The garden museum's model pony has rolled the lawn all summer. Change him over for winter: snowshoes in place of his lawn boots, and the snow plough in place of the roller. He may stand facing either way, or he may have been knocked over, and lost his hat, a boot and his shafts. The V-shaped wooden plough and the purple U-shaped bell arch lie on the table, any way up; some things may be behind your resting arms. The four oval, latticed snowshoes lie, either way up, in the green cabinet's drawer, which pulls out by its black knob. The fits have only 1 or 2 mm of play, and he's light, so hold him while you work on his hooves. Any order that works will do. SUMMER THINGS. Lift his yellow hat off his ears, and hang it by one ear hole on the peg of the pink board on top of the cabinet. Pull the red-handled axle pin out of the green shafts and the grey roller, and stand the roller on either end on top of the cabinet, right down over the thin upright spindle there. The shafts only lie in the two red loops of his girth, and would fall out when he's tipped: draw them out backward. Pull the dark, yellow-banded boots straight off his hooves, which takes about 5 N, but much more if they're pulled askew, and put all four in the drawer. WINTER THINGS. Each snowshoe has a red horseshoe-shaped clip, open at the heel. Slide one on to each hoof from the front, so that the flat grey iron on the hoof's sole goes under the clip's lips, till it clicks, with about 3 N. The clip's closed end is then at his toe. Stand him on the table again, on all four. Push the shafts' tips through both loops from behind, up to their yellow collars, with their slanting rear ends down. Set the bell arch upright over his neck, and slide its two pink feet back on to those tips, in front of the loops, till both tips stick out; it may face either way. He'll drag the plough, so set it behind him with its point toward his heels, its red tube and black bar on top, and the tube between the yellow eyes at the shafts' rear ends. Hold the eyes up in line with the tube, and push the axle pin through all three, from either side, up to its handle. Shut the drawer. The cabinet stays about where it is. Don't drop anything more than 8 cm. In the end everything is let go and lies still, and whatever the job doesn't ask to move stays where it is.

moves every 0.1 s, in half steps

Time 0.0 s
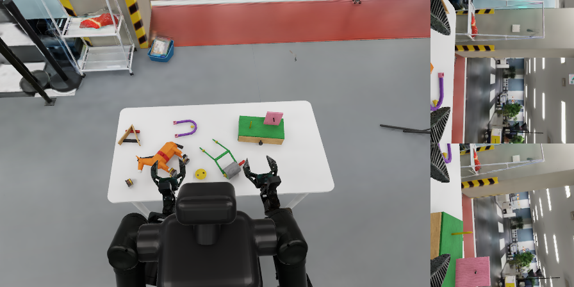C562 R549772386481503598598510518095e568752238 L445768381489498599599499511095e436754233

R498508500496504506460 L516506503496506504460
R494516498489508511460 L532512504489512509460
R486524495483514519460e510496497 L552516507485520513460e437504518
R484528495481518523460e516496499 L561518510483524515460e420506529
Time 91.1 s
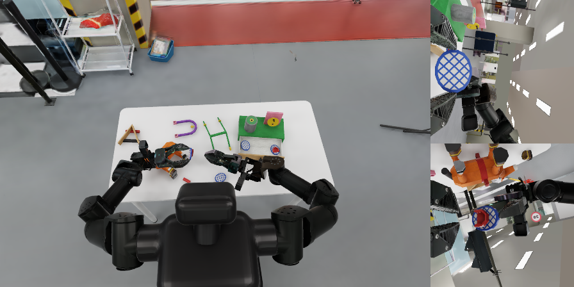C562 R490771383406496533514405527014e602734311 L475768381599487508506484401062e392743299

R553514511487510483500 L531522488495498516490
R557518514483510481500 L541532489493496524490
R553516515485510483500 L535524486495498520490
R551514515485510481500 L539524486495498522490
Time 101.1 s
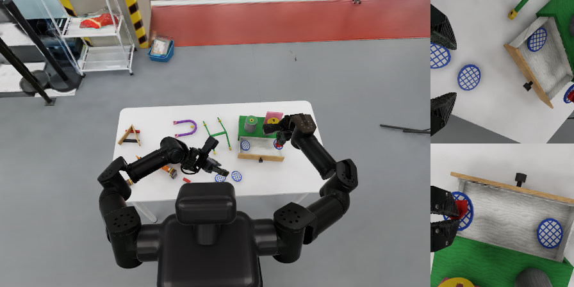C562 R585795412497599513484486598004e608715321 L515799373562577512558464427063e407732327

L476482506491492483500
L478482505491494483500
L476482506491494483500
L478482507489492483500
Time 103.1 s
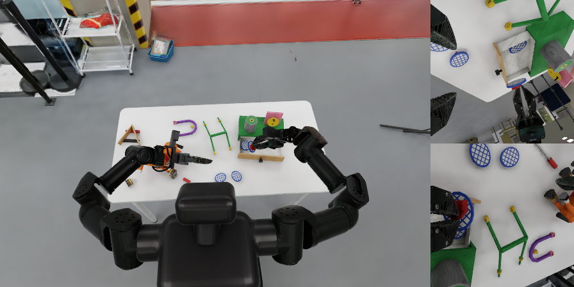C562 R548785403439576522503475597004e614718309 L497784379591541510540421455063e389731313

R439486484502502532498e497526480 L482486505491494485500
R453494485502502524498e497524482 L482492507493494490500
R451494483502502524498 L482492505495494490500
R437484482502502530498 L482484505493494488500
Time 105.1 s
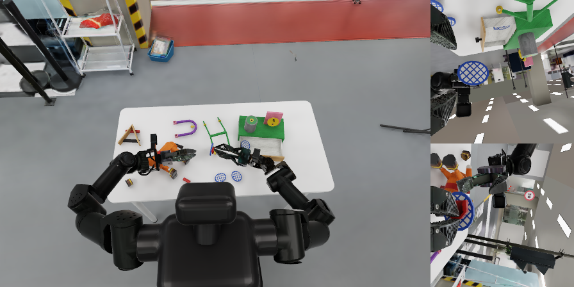C562 R499771390405498532532482593004e595747298 L481771384598504521508402481063e386733306

R476500493499500510498 L494494502498498496500
R480498493499500508498 L494498500
R484500493500500506498 L496498500498500498500
R486500495500502506498
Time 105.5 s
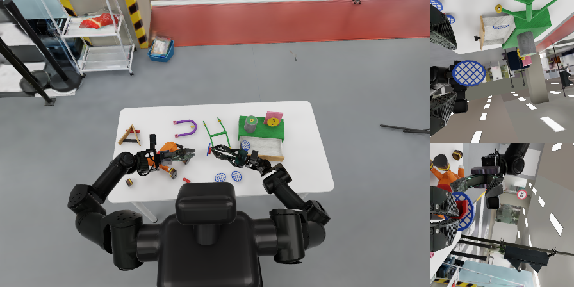C562 R496770390406493532533484593004e592749298 L480771384598503521507402482063e386733306

R484500495499502508498
R482500493499500508498
R486502493
R492502496
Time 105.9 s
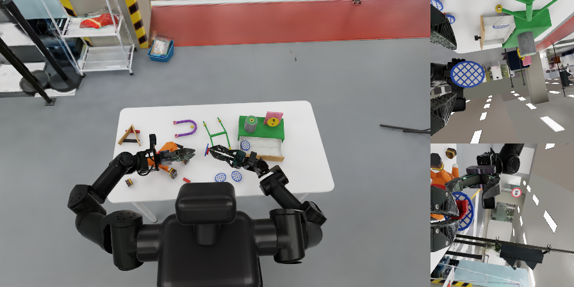C562 R493770389406489533535485593004e590751297 L480771384598503521507402483063e386733306

R496502498
R496502498
R496502498
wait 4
L514498501
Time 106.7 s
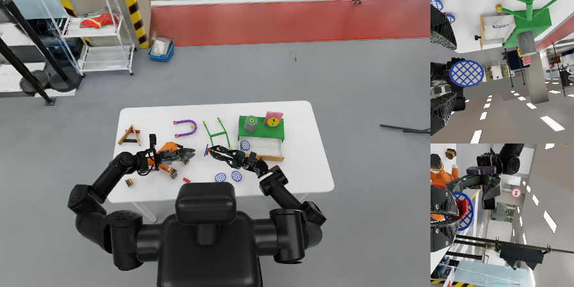C562 R493770389406489533534485593004e589751297 L480771384598503521507402483063e387733306

L528496504500502500500
L538496504
L534498504500504500500
L528502504
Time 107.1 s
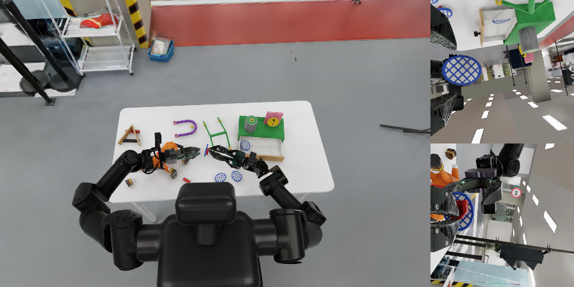C562 R493770389406489533534485593004e589751297 L487770385598502519506402482063e389734308

L518502503
L514504501
L514504503
L518504503
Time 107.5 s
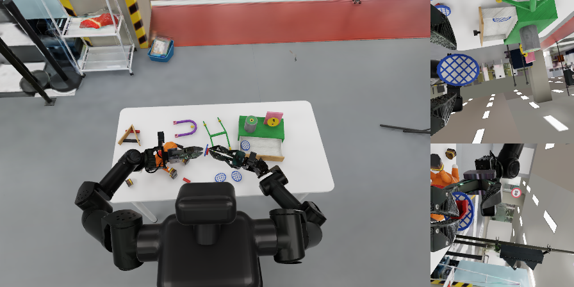C562 R493770389406489533534485593004e589751297 L490770386598502519506402483063e391735309

L516504503
L510504501
L508504501
L508504501
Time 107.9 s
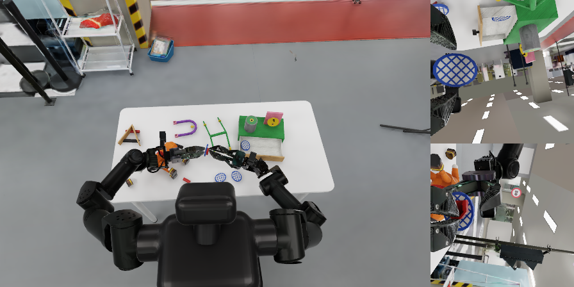C562 R493770389406489533534485593004e589751297 L492770386598502519506402483063e392736310

L508502501
L504502500
L500502500500500500460
L500504500500500500460
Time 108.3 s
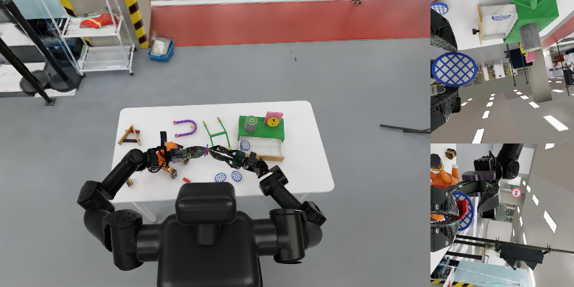C562 R493770389406489533534485593004e589751297 L492770386598502519506402483052e392736310

L500504500500500502460
L502500498500500500460
L502500498500502500460
L502498498500502500460
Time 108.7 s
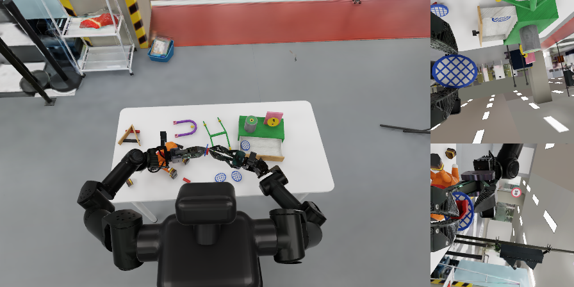C562 R493770389406489533535485593004e589751297 L492770386598503519506402483049e392736310

hold
hold
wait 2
R500500498500500502514
R500500498500500502508
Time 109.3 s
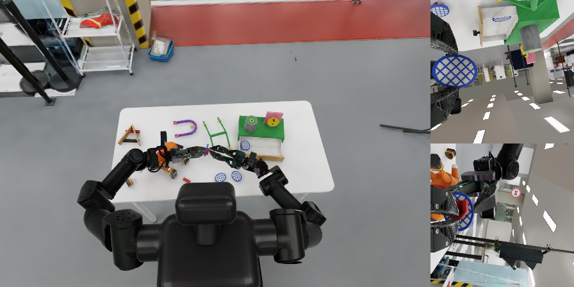C562 R493770389406488533534485593007e589752297 L493770386598503518506402483049e392736310

R500500500500500500506
L498502502
L498502502
L498502502
L498502502
L498502502
R514500497 L498502502
R529502492
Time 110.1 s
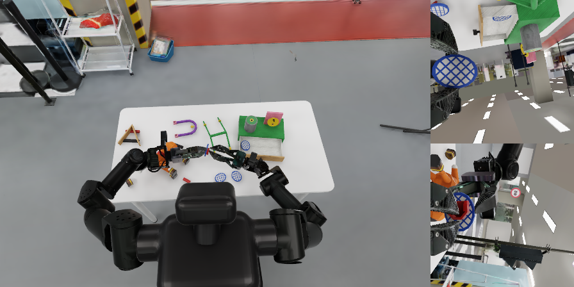C562 R494770388406488533534485593011e591751296 L493770386598503518506402483049e392736311

R543508493496506498528
R548510495492510496528
R546518505484516493522 L504510500503500508490
R539522514481520491508 L510518503505500516490
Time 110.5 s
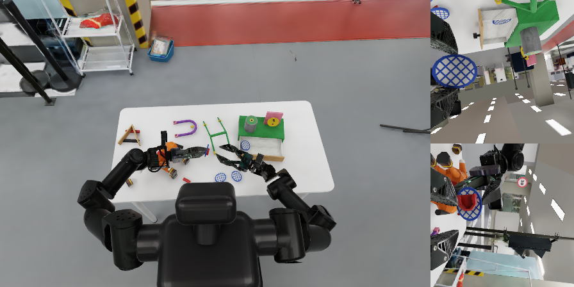C562 R503773389410495542543491590037e597747292 L493772386598507519510402482049e392736311

R529524520479522489500 L516522503508500527490
R524524526477524489500 L520528505510502533490
R520524525475526488500 L522528505512504535490
R520524525477526489500 L526528506512504537490
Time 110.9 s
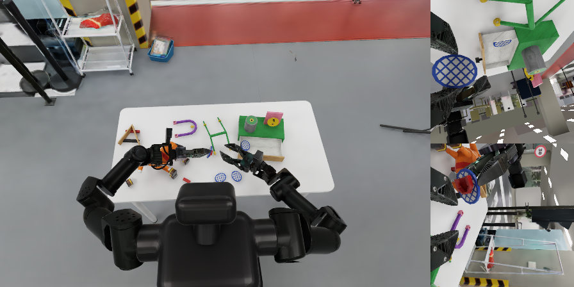C562 R509779395420511559559502581038e604743289 L496779388594529519534409476049e392734313

R519522523477526489500 L528528504512502537490
R520522525477526489500 L528528504514502537490
R518520527477524489500 L526530504512504537490
R520522529477524489500 L528528506512504537490
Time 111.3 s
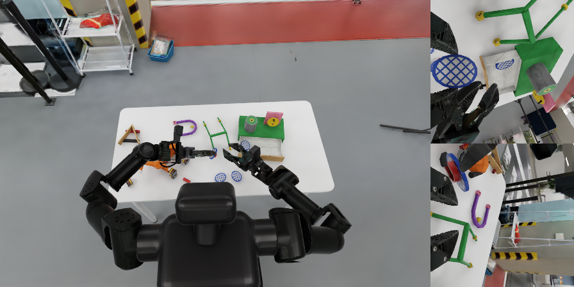C562 R514786401434529569574510566038e606741289 L501787389582553521557424468049e395733317

R520518531477526489500 L526528504512504537490
R520518531477526489500e481514517 L528530502512504537490
R516516531479526489500e475520520 L528532502512504537490e542510527
R518516533479526491500 L528530502512504537490e548510529
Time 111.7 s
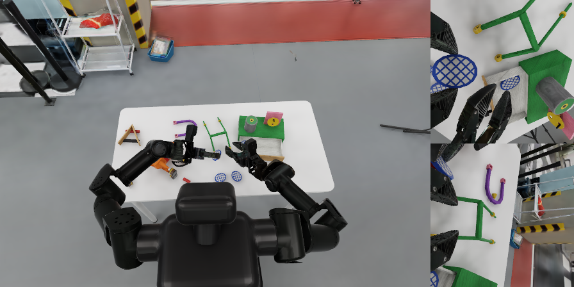C562 R519792407452548574587513548038e602743293 L505794390565572525575446462049e403734323

R518518533479526491500 L528528504510504535490
R522518535479528489500 L526530506510504537490
R520520535477528489500 L524534506512502539490
R520518537477526491500 L526534504512502537490
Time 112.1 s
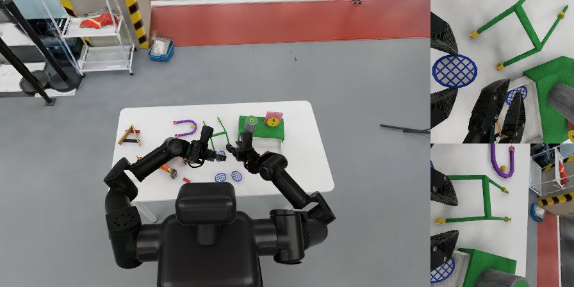C562 R523796412469562572595512530038e595746300 L509800392546583530585468458049e413734328

R522518537477526491500 L526534504510504537490
R524520538477528489500 L522536505510504537490
R520520535479526489500 L518540505508502531490
R516518531481524491500 L512542501506502524490
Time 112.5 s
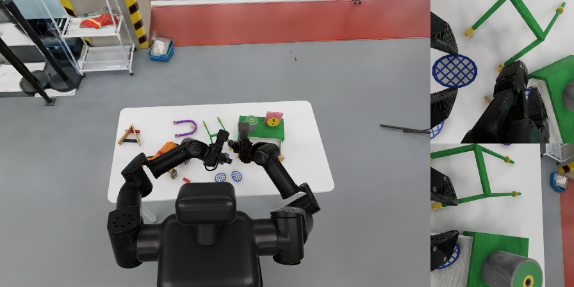C562 R529802419491577564600506508038e583749312 L513808393524590536589494455049e428734334

R511512523486516495500 L506532500503500516490
R507510516490512497500 L504526500501500508490
R511510513490512495500 L500524504
R505508510490510495500 L498524502
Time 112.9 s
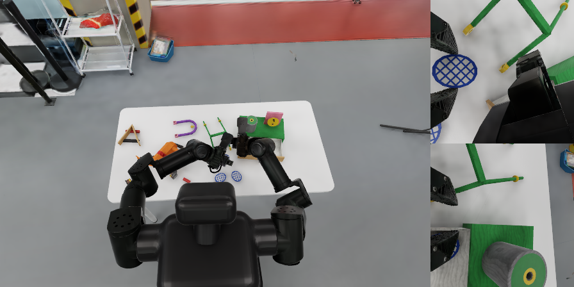C562 R531804422499582558600502498038e576748318 L514813393519591537589500454049e433734334

R503506510492506498500 L500520498
R503506508494506500500 L500518496500500502490
R504502506 L500512498
R502502504498504500500 L500512498
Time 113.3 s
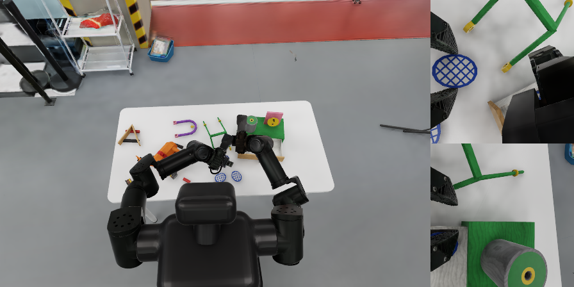C562 R532805423502584555600501494038e573747321 L514816393518591537589501454049e434735334

R504504506496504498500 L500514500
R504506506494506498500 L500516498e500494504
R500502504 L500512496e500492506
L496504502
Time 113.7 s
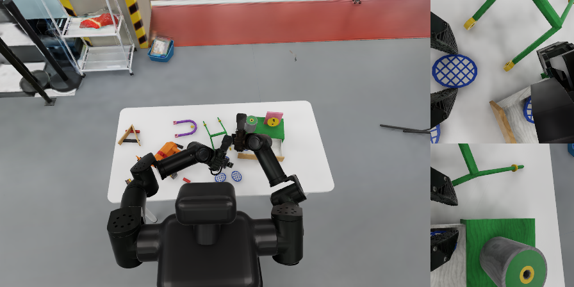C562 R532806424505585553600500491038e571746323 L514818393518591537589501454049e434734334

L496500502
hold
hold
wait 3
L500500500500500500514
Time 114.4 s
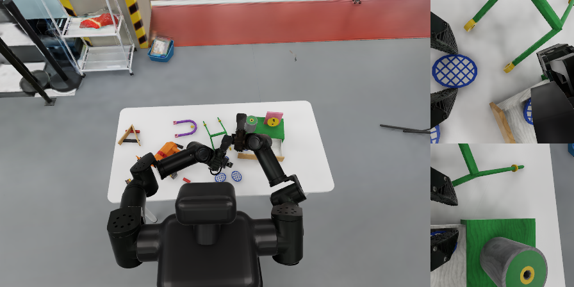C562 R532806424505585553600500491038e571746323 L514818393518591537589501454049e433734334

L500500500500500500514
L500500500500500500512
L500500500500500500506
hold
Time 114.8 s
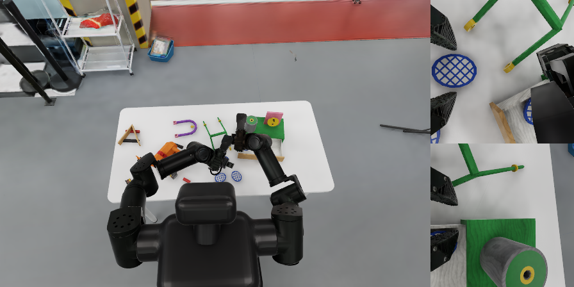C562 R532806424505585553600500491038e571746323 L514818393518591537589501454061e433734334

hold
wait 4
L496484494
L491468485
L475454480502502498500
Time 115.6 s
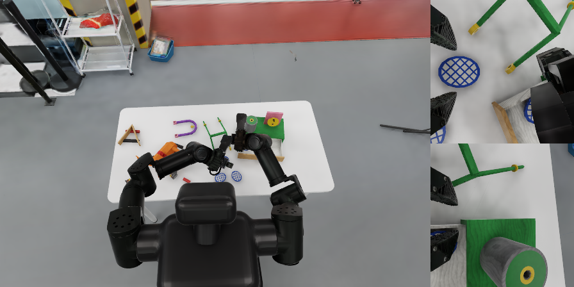C562 R532806424505585553600500491038e571746323 L512814391518591537589501454061e430734334

L461450478502506496500
L463464482
R502510506 L459470483504504498500
R501518510 L447470481504506496500
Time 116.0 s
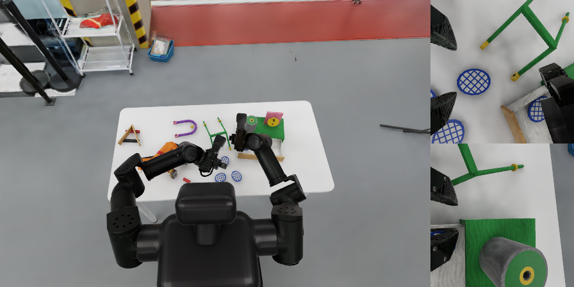C562 R532807425505585553600500491038e571746323 L504807387521590538587500452061e418733332

R501522512 L433472480504506496500
R499516508e507492508 L457480487504504496500
R501522514e505490510 L465484486504504496500
R505532520 L457482483502506496500
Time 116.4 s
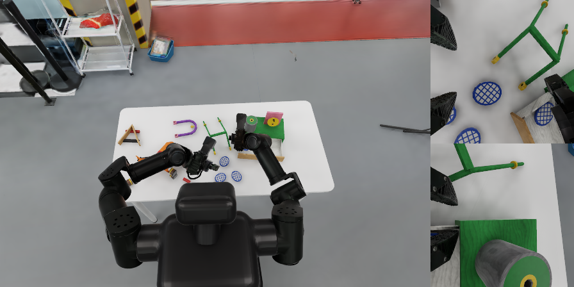C562 R533811428504585553600500491038e570744325 L494802384524588540586499449061e406731327

R503530514 L443480486504506498500
R499518508 L443478486504506498500
R500508504 L445480485504506496500
L443480486504504496500
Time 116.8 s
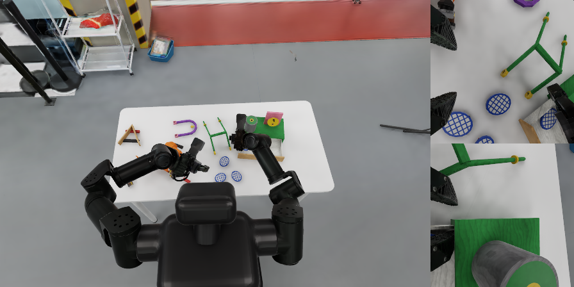C562 R533815429505585552600500491038e569744326 L482798382528587541584499446061e394727321

R498500496 L443480484504504498500
R497500490 L445480485504506498500
R497502480 L445480485504506496500
R500502474 L443480484504506496500e451478451
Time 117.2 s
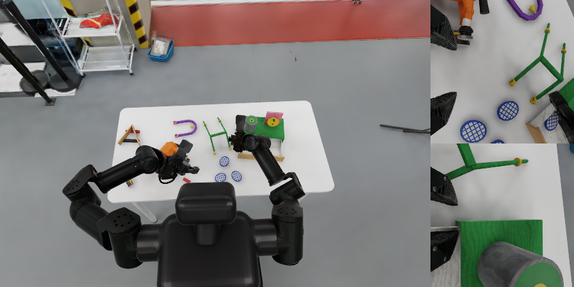C562 R532814427505585552600500491038e570745324 L471794379531585543582499442061e383721312

R500502472e523510479 L443480484504504498500e455478449
R500502472e523508479 L443480484504504498500
R502502476 L439480484504506496500
R497504478 L433480484504506496500
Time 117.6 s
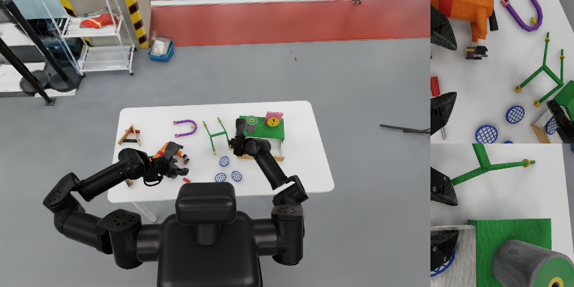C562 R532814422505585552600500491038e573747321 L459790376535583544579499439061e374715302

R499502480 L429480481506506498500
R503502486 L451486487
R505500490 L451498485502504498500
R507500490 L443502484504506494500
